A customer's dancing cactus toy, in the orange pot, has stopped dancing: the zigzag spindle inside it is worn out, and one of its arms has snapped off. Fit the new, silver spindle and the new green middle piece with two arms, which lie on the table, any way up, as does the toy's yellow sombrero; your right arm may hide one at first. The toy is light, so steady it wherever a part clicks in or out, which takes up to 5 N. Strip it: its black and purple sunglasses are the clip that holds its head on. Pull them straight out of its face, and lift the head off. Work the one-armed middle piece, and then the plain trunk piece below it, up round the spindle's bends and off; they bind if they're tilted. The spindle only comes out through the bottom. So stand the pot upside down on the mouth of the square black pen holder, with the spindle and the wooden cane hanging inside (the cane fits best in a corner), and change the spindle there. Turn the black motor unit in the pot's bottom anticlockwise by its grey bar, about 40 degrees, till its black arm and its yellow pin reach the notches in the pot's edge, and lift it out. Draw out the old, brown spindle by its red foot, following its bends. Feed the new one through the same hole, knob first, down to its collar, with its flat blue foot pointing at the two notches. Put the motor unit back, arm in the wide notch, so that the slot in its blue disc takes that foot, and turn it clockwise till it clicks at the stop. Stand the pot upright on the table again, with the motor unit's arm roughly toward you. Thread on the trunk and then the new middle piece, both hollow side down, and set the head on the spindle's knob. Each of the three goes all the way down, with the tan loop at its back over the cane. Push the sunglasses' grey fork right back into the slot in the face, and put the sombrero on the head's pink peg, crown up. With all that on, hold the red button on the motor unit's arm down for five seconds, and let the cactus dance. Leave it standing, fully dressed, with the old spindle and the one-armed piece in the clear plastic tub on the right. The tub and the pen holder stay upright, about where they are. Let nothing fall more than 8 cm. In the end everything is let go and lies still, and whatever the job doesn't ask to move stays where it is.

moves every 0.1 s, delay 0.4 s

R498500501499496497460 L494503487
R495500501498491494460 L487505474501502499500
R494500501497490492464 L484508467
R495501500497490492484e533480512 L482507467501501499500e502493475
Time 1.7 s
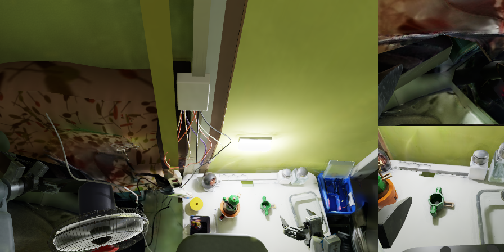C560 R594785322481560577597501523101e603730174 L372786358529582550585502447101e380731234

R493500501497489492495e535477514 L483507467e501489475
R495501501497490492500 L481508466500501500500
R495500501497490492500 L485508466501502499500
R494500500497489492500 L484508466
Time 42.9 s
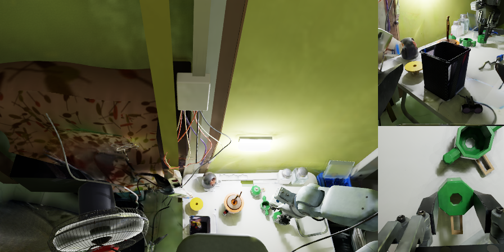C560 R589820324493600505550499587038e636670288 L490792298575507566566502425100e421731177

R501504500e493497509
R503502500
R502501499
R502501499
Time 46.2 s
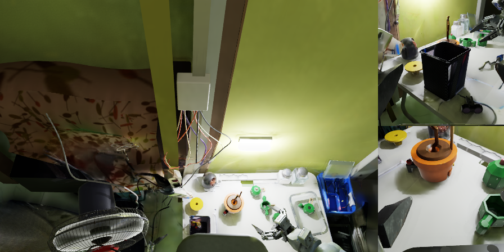C560 R567812327441551562570495571101e649709229 L490792298575507566566502425100e421731177

R491499503505501505500
R492499502504501504500
R493500501503500504500e488518490
R493500502503500504500e487518490
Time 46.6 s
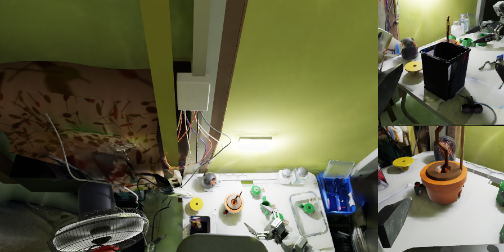C560 R560811328435533569572499569101e642726219 L490792298575507566566502425100e421731177

R496499503503501503500
R495498503503500503500
R494499501502500503500
R497501501e491509493
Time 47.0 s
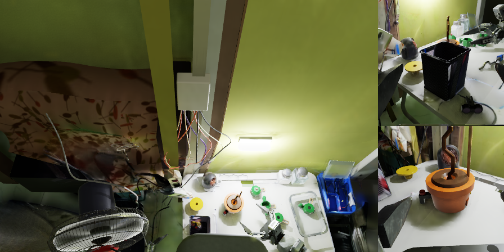C560 R556811328434524571573500568101e637734215 L490792298575507566566502425100e421731177

Re494506494
R502500501
hold
hold
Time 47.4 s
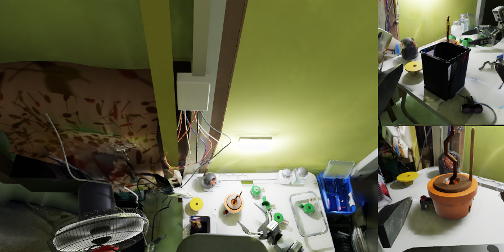C560 R554810329433520571573501568101e635738214 L490792298575507566566502425100e421731177

hold
hold
R492504509501501501500
R485507517502502502500
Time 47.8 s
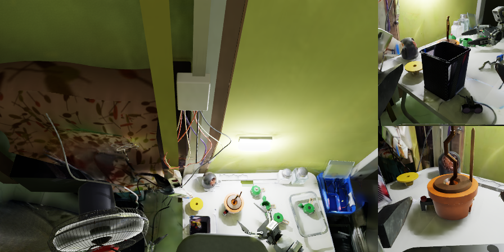C560 R554810329433520572573501568101e633740213 L490792298575507566566502425100e421731177

R488504513
R491504511502501501500e483520498
R490505513502501501500e480523498
R490504513
R494503512502501501500
R493503509
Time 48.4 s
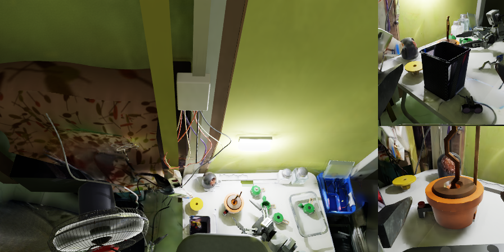C560 R549812334434517573574501567101e628747213 L490792298575507566566502425100e421731177

R493503506501501501500
R495501506e488510498
R497501504e489509497
R499500505
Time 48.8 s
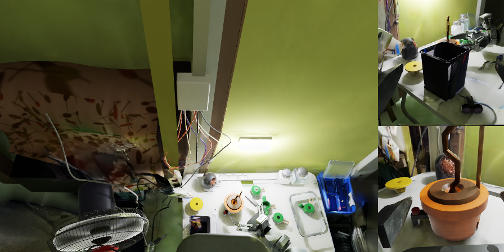C560 R546814338435515574575501566101e623753213 L490792298575507566566502425100e421731177

R497502504501501501500
R496502505
R497501503
R498500503
